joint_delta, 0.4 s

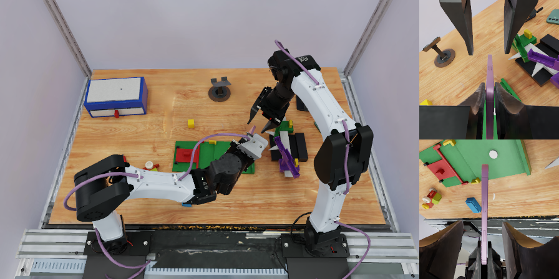R joints 17 108 107 -80 -16 48, 324 -129 201, 6 31 -95, -49 -82 -31, 45. L joints -72 97 54 36 -42 14, 259 -96 205, 87 -49 -10, -49 -81 -31, 8. Camera -196 -4 958, 52 2 -85, 1 -100 -2

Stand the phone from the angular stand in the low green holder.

R516476429553488523499 L500500500500500500492
